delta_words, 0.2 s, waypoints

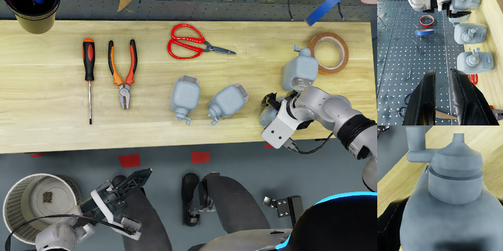R 364 840 114, 0 100 -1, -80 1 60, 74. L 54 733 -18, 81 1 59, -1 100 -1, 15. Camera 876, 18 98 10, 98 -18 0

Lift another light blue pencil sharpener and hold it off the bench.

R close 39 L right 0 open 1
